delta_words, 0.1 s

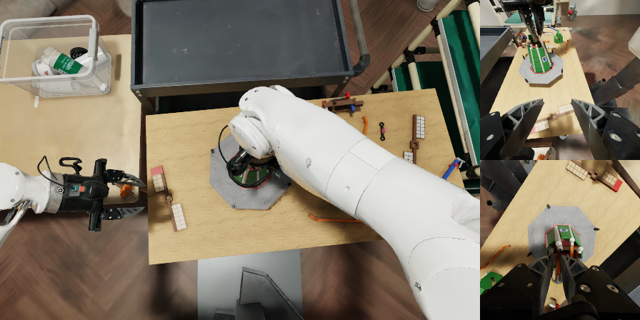R 41 656 166, 0 100 0, -69 0 73, 6. L -233 637 71, 70 71 1, 2 0 -100, 45. Camera 861, 0 97 24, 100 0 0

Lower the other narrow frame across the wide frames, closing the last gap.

R down 6 near 1 tipaway 0 close 6 L right 0 tipaway 0 open 1
